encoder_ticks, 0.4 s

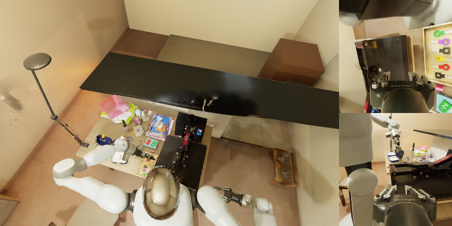R joints 9 -54 -86 117 53 34 -74, 89 -324 273, 42 80 -42, 89 -46 0, 23. L joints -21 -20 86 -111 58 -47 -5, 331 92 177, -13 -70 -70, 34 63 -69, 52. Camera -101 -20 1455, 56 -2 -83, -2 -100 1
2155,1430,1070,3380,2655,2432,1201,23,1809,1815,3021,782,2712,1518,1986,52

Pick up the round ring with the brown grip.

2155,1430,1070,3380,2655,2432,1201,24,1679,1764,3150,854,2738,1518,1954,52
